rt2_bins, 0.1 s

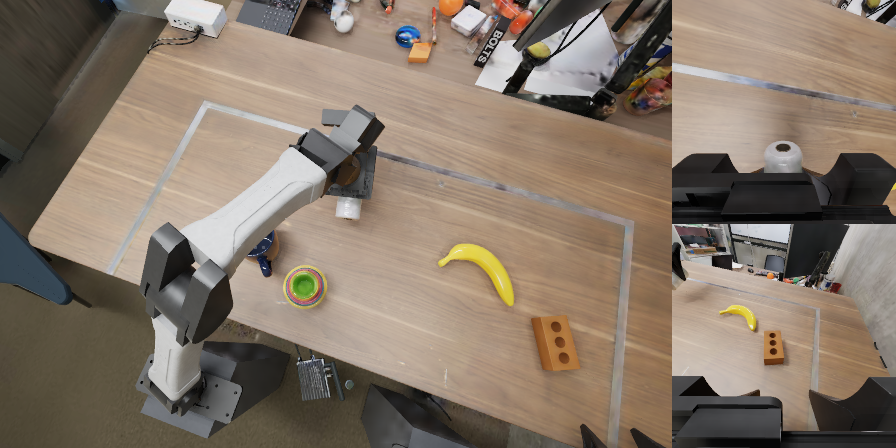R 173 -463 100, 86 18 -48, 26 -96 10, 74. L 455 70 78, 43 -6 -90, 14 -98 14, 46. Camera 160 2 770, 30 10 -95, 32 -95 0

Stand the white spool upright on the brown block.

0 128 128 128 128 128 128 0 122 106 130 122 112 116 253
